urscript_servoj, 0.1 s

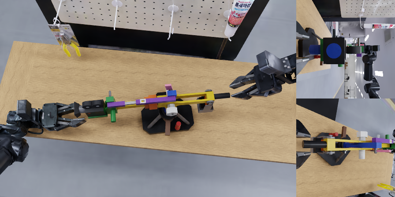R joints -69 -53 67 -74 -28 5 84, 508 -234 337, -13 68 -73, 98 19 1, 25. L joints -29 50 -64 -58 73 -44 -76, 415 243 231, 18 -98 5, -98 -18 -1, 33. Camera 136 -7 1164, 36 4 -93, 11 -99 0
servoj([-1.2112, -0.9252, 1.1648, -1.2974, -0.4911, 0.0797, 1.4668]) # right
rq_move(195) # right
servoj([-0.5101, 0.8665, -1.1213, -1.0064, 1.2738, -0.7645, -1.3220]) # left
rq_move(177) # left

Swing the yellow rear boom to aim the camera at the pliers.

servoj([-1.1979, -0.9084, 1.1749, -1.3012, -0.4868, 0.0809, 1.4497]) # right
rq_move(177) # right
